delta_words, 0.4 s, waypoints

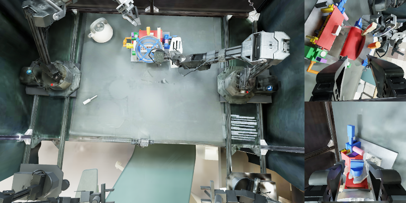R 94 924 467, -26 67 70, 1 72 -69, 41. L -71 847 544, 63 55 -55, 39 -83 -39, 40. Camera 1016, 0 98 18, 100 0 0

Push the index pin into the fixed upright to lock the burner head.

R right 5 up 40 near 20 ccw 1 open 1 L left 36 down 5 near 53 tipaway 8 cw 5 tipleft 10 close 1
